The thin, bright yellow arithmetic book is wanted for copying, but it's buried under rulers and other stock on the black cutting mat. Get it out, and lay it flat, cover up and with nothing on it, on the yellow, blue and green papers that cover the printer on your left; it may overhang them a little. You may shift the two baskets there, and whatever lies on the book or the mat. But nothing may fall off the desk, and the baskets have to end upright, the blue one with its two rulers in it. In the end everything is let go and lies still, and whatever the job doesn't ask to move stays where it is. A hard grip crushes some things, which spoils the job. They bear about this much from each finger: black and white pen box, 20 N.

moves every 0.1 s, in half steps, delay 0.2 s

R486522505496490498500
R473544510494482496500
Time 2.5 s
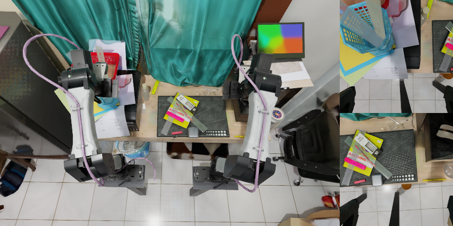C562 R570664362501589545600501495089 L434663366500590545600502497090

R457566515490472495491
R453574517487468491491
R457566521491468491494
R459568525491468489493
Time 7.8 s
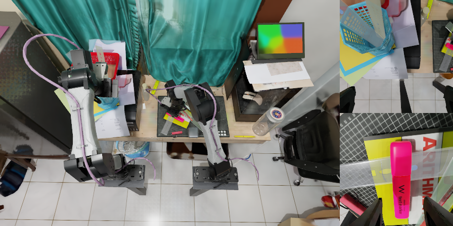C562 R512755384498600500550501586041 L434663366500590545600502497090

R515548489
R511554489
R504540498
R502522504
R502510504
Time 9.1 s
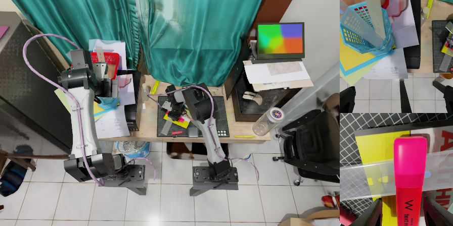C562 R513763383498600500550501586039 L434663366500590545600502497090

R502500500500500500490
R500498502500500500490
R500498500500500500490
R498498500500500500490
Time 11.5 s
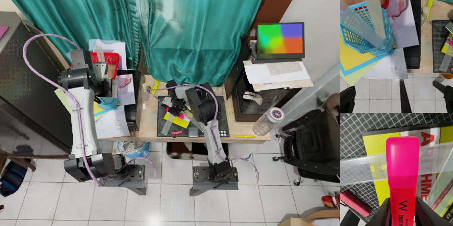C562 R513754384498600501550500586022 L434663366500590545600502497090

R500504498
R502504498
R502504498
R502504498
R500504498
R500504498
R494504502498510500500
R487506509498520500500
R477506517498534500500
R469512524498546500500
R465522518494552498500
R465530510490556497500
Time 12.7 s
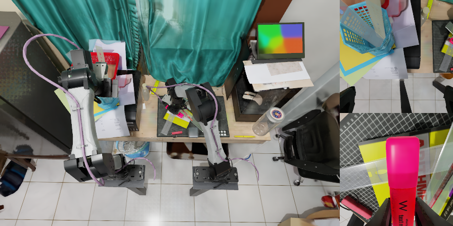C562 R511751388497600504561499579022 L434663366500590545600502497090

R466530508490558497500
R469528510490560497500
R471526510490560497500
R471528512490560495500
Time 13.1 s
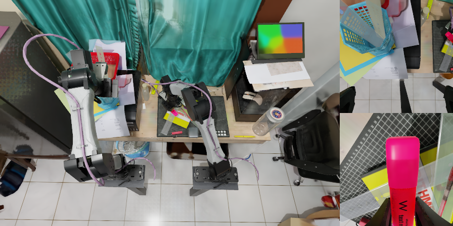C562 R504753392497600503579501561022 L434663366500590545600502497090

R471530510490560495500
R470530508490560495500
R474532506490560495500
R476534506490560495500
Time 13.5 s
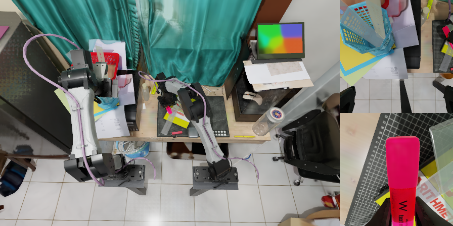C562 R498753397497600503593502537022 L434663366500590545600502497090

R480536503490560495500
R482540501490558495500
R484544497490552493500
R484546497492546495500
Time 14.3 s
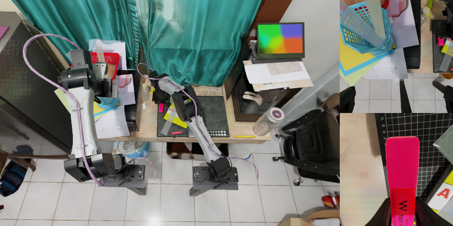C562 R490758402497600501600503492022 L434663366500590545600502497090

R499546490496502494500
R496544494
R496544494
R496544494
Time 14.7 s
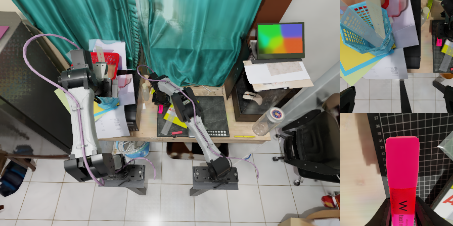C562 R490762401498600499600502490022 L434663366500590545600502497090

R499540492
R501534492
R502530494
R502528494
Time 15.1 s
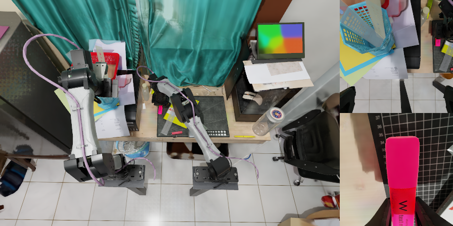C562 R489764402498600499600502490022 L434663366500590545600502497090

R501530492
R503530490
R503526492
R502516494
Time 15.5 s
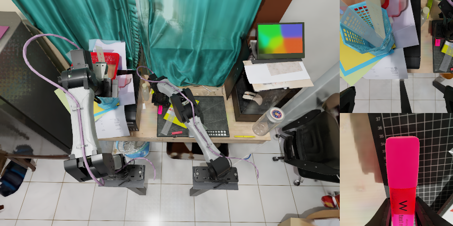C562 R489765401499600499600501490022 L434663366500590545600502497090

R500504500
R498498504
R498496504
R496496504
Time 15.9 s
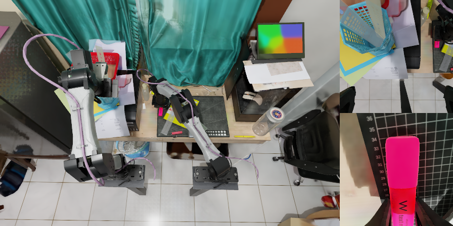C562 R490768400501600498600499490022 L434663366500590545600502497090

R496496504
R498496504
hold
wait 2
R500500500500500500529
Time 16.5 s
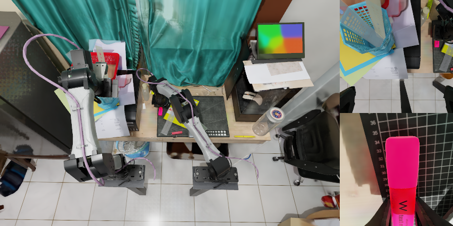C562 R489767401500600498600500490022 L434663366500590545600502497090

R500500500500500500529
R500500500500500500517
hold
hold
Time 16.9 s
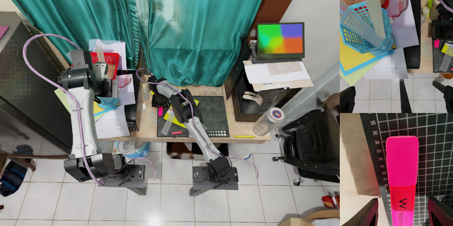C562 R489767401500600498600500490050 L434663366500590545600502497090

hold
R496484506
R491468513
R491448515
R496440506
R513440491492498495500
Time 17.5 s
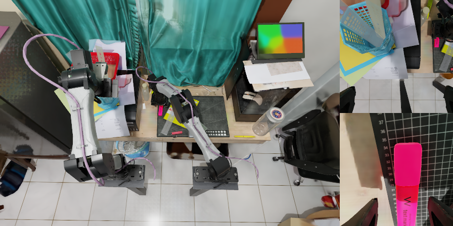C562 R487762405498600502599502490050 L434663366500590545600502497090

R525440484490496495500
R547460479490482493500
R561464484496468496500
R572460493502456500505
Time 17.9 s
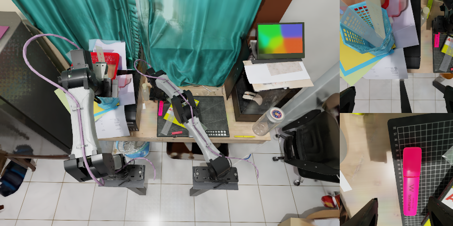C562 R487756404499600500600501492050 L434663366500590545600502497090

R573450517512450507505
R567448538521446513505
R564454536523442513500
R562462530521440513500
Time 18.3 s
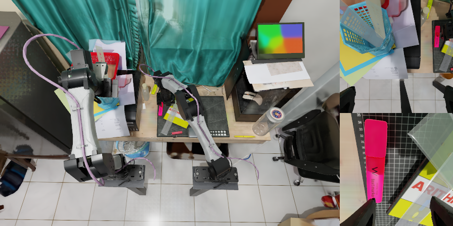C562 R501755400502600495599499512055 L434663366500590545600502497090

R562466526519438511500
R562466526519438511505
R564466524519440511505
R562466522519440511505
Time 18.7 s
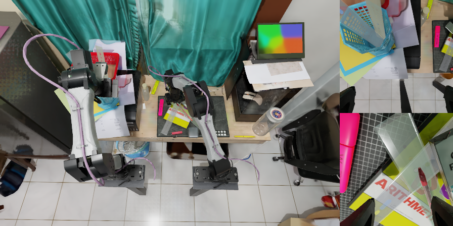C562 R514755401500600499593500537058 L434663366500590545600502497090

R553466521517442513500
R533466520515452511500
R525468518513464511500
R519472515511474511500
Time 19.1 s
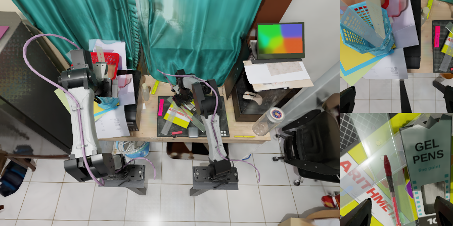C562 R525755402499600502583500556063 L434663366500590545600502497090

R519474511509480509500
R515474509509484509500
R513472511509488509500
R513470509507492510500
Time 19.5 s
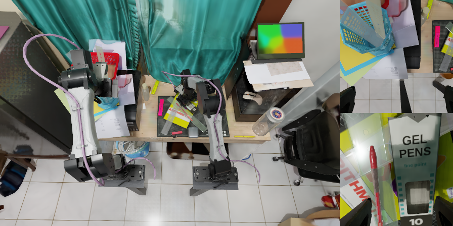C562 R530756403497600504576500566063 L434663366500590545600502497090

R511470511507492510500
R511470509507492510500
R508472507506492508500
R504472506506494508500
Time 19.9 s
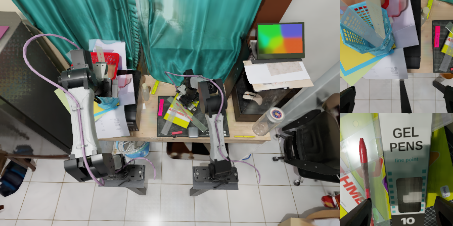C562 R533756404496600505574500567063 L434663366500590545600502497090

R498470506506496508500
R496468506506496508500
R497466508506496508500
R496466506506496508500
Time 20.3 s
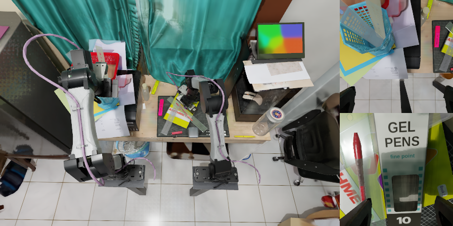C562 R534757403496600505573500568063 L434663366500590545600502497090

R496466506506498508500
R497472508506498508500
R496482506504498506500
R496498500
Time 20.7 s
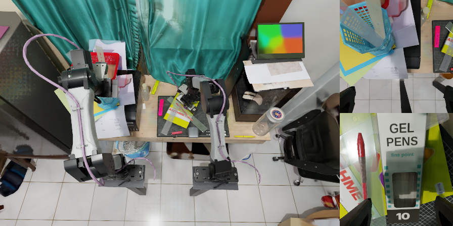C562 R534754404495600507572499569063 L434663366500590545600502497090

R498506494
R500506494
R500506496
R500506496
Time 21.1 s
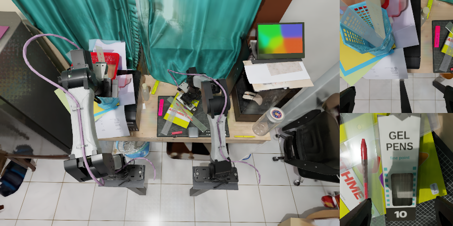C562 R533752405492599508572500570063 L434663366500590545600502497090

R500504498
R500504498
R500504498
R500504498
R502504498
R502522498
R500538500
R500554500
R500568496
R501568492
R501558492496502498500
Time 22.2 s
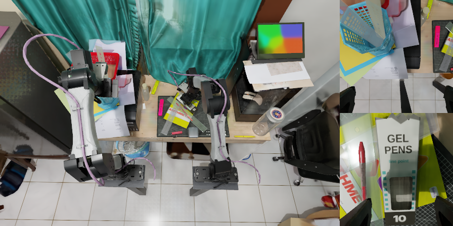C562 R533754406492599510572499570063 L434663366500590545600502497090

R502540498
R502530500
R502526498
R502526496
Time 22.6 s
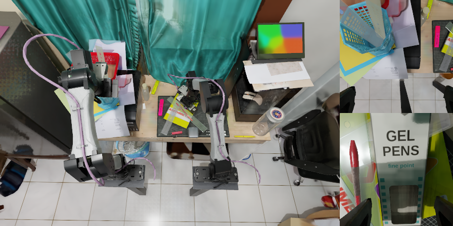C562 R533759405492599509572500570063 L434663366500590545600502497090

R502526496496502500495
R504526494496502498495
R504526494496502498495
R502524494496502498495
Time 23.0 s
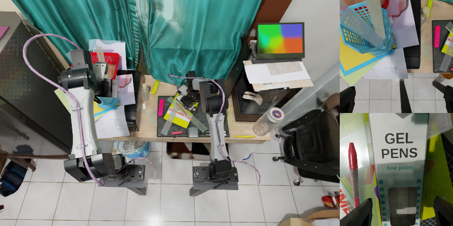C562 R533760405492599509572499570059 L434663366500590545600502497090

R502520496498502500495
R502510500498502500495
R500500504502502500495
R500498504502502500495
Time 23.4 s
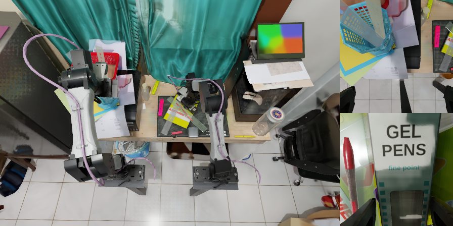C562 R533763404492599507572501570052 L434663366500590545600502497090

R500498504502500500495
R500498502500500500495
hold
hold
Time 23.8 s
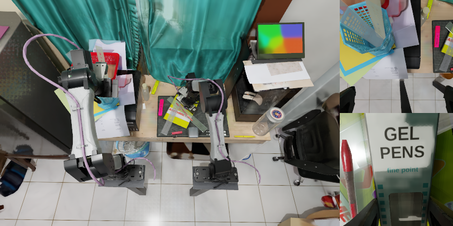C562 R533763405492599508572500569046 L434663366500590545600502497090

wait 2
R500496500500500500495
R500496500500500500495
R500486500500500500495
R500478500500500500508
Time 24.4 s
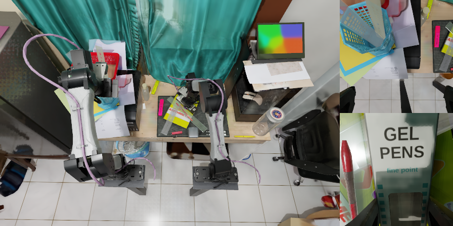C562 R533763405492599508572500569045 L434663366500590545600502497090

R500452500
R500428502
R500430504
R499434512506500502500
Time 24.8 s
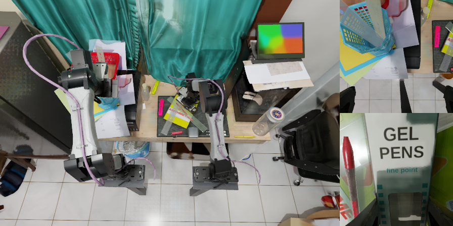C562 R534762403493600505572502569045 L434663366500590545600502497090

R497446516508500501500
R497458514506500502500
R497462510506500502500
R497462512508500501500
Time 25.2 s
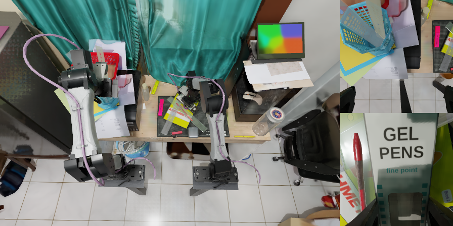C562 R534759403493600504572502569045 L434663366500590545600502497090

R497466512508500501500
R499476510
R500492502
R500506496
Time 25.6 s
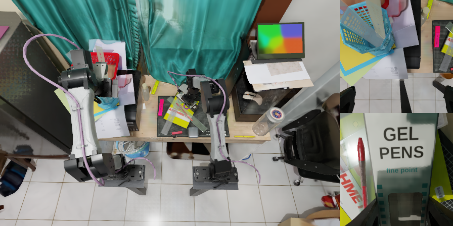C562 R533753405492599508572500569045 L434663366500590545600502497090

R500508494
R502508494
R502508494
R502508494
R502508494
R502508494
R500508496
R500506498
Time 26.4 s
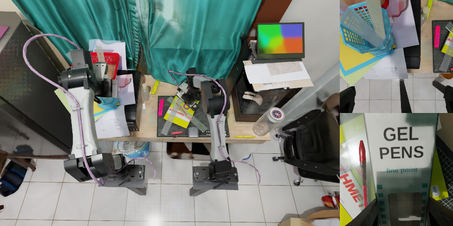C562 R533753405492599508572500569045 L434663366500590545600502497090

R500504500
R500504500
R500504500
R500504500
R500504500
R500504500
R500504500
R500504500
R500504500
hold
R518506495498508500500
R537506490498518500500
R563508480498530500500
R583506477500540500500
R563490490504532500500
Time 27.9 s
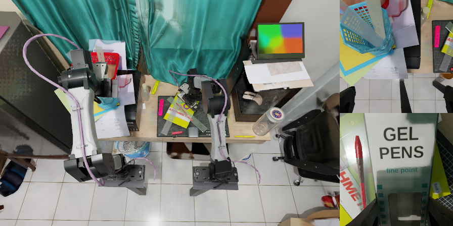C562 R537756402493600506576502564045 L434663366500590545600502497090

R562474504510532499500
R565462514516534497500
R553460515514528497500
R563466508512532497500
